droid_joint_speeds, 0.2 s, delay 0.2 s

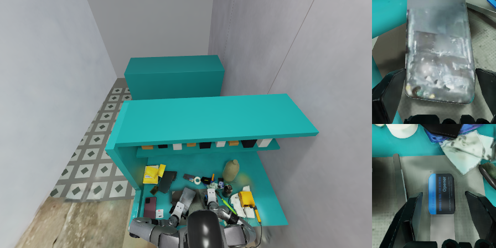R joints -14 -34 41 -23 75 31 -64, 242 -106 44, 63 0 -78, 0 -100 0, 48. L joints -40 67 -102 -30 -59 -10 47, 190 80 46, 63 -39 -67, -53 -85 -1, 76. Camera -60 63 1131, 67 -4 -74, -6 -100 -1

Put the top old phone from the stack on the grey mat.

[0.00, 0.00, 0.00, 0.00, 0.00, 0.00, 0.00, 0.41, 0.09, -0.17, -0.02, 0.16, 0.08, -0.03, 0.03, 0.29]
